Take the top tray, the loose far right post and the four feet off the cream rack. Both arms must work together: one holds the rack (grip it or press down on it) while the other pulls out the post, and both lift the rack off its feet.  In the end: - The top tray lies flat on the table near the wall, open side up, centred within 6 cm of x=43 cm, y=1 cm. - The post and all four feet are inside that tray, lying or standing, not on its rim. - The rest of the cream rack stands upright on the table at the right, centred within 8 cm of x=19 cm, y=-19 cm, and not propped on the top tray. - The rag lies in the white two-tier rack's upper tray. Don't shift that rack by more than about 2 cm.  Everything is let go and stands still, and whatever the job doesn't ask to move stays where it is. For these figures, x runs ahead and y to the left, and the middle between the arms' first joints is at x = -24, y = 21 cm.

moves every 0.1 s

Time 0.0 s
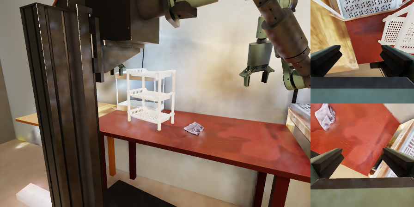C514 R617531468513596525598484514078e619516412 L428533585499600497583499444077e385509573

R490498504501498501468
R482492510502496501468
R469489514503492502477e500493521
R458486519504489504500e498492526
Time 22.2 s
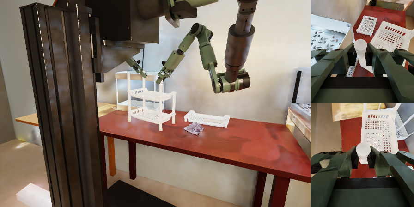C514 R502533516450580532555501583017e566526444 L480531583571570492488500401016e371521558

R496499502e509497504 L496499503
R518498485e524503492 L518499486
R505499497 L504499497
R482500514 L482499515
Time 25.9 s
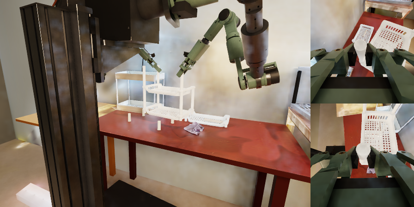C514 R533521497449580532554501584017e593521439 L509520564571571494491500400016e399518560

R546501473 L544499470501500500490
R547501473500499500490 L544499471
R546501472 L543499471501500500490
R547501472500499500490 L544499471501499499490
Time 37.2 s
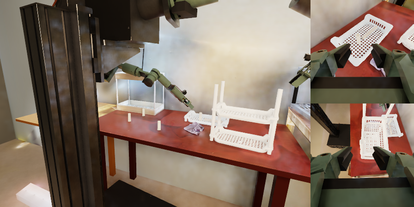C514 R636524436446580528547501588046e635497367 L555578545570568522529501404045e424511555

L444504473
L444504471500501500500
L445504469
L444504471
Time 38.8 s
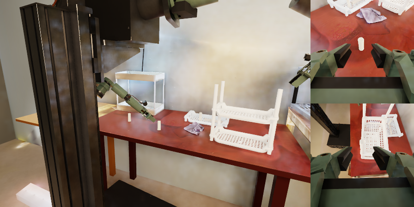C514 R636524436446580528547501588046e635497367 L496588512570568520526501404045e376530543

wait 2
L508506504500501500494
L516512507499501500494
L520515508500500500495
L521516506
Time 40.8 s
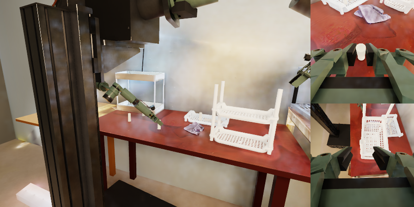C514 R636524436446580528547501588046e635497367 L507594514571568518525500403019e385530544

L502468504
L507457509
L526468523500499500490
L542485534
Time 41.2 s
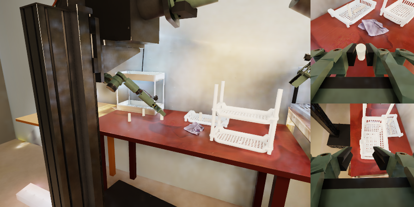C514 R636524436446580528547501588046e635497367 L513581522570569519526500403019e391526550

L549492536500499499490
L550496536500498499490e535488510
L550498536
L550498536
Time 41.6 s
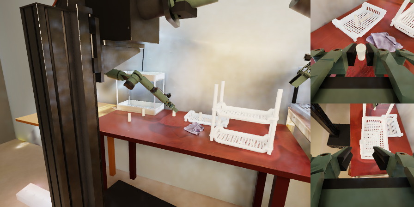C514 R636524436446580528547501588046e635497367 L534581538570569521528500404019e406519555

L548498537500499500490
L550497536
L549497535500499500490
L550497536
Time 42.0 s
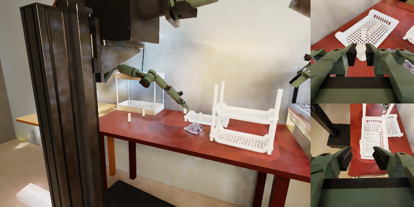C514 R636524436446580528547501588046e635497367 L555581554569569522530500404019e423511556

L551497536500499499490e542481490
L550498536e544480485
L542511528
L534523522500499500490
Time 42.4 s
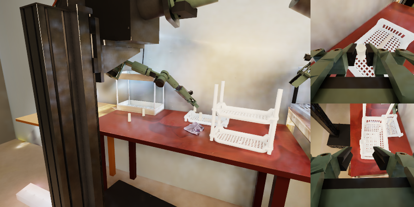C514 R636524436446580528547501588046e635497367 L573585568569569523531501405019e440504550

L518528510
L506526500
L501521497
L500515497
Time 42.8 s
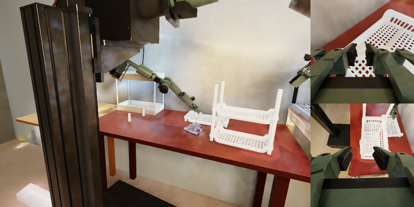C514 R636524436446580528547501588046e635497367 L577594570569569523531501405019e448504539

L500507499
L500502499
hold
hold
L501500500500500500516
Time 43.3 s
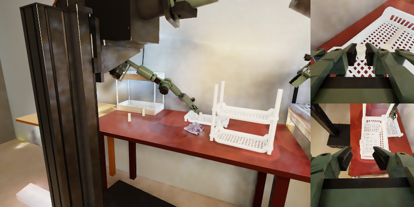C514 R636524436446580528547501588046e635497367 L577596570569569523531501405019e449504537

L501500500500500500516
L500500500500500499515
L500500500500500500506
hold
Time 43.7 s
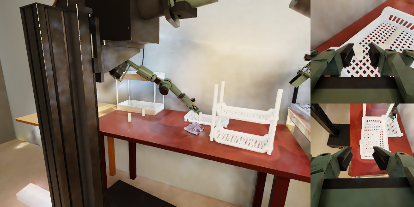C514 R636524436446580528547501588046e635497367 L577596569569568522531500405032e449505537

hold
hold
L496491499
L492482497
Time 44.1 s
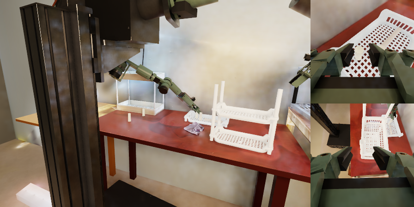C514 R636524436446580528547501588046e635497367 L576593567570568522530500405032e445505541

L483470497
L473462498
L458471497501500500514
L446481496501500500514
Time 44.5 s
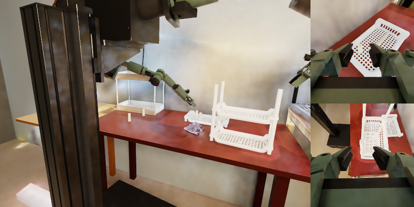C514 R636524436446580528547501588046e635497367 L563579565570568522530500405039e428506557

L441494494500500500510
L438501496
L438504495
L437504495
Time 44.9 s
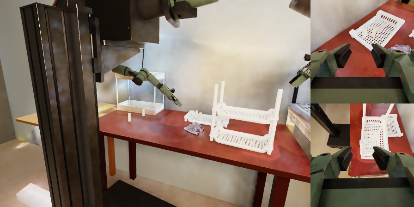C514 R636524436446580528547501588046e635497367 L537578562570568522530500405045e404512564

L437504496
L437505496500498501500
L437505499500494501500
L437505502500490501500
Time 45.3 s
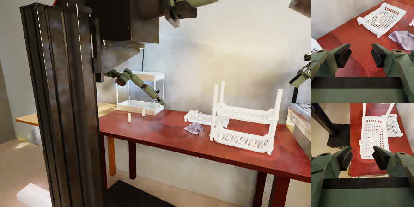C514 R636524436446580528547501588046e635497367 L511579561568568527536500407045e380516563

L436504506500484501500e450520470
L437504509500480501500e457522463
L438505510500475500500
L441505512500472500500
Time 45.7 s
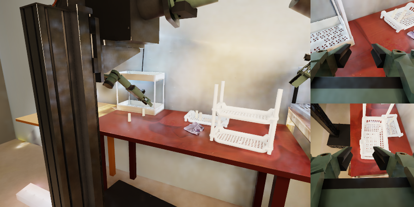C514 R636524436446580528547501588046e635497367 L484580567556567549565500424045e364524549

L450510516500473501500
L459516519500476501500
L479518517500486500500
L497519513500495500500
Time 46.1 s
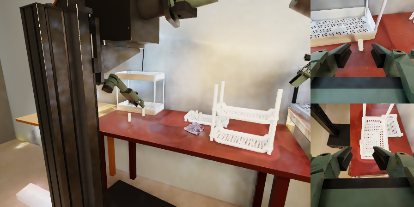C514 R636524436446580528547501588046e635497367 L471586575540567562584500446045e362530538

L501511507
L500503501
hold
hold
L505507506499501501495
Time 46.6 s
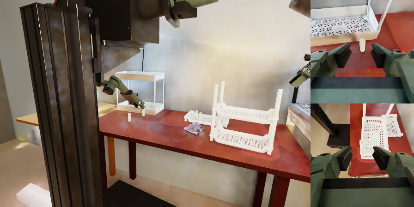C514 R636524436446580528547501588046e635497367 L472588576539567563584501447044e363530539

L510514512499501501495
L512516516499500500495
L512517517
L510515515
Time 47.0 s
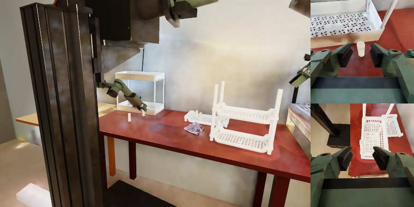C514 R636524436446580528547501588046e635497367 L476595583539568562584500446039e367529542

L508512512
L504506506500500501461
L501501501500500501461
L500500500500500500473
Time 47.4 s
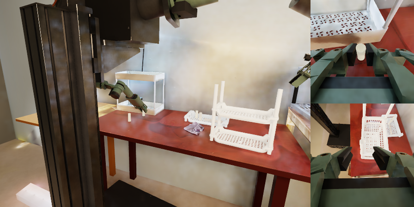C514 R636524436446580528547501588046e635497367 L478597585539568562584501446019e369529543

L500500500500500500482
L500500500500500500482
L500501500500500500482
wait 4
L499489498
L498478496
L505466488
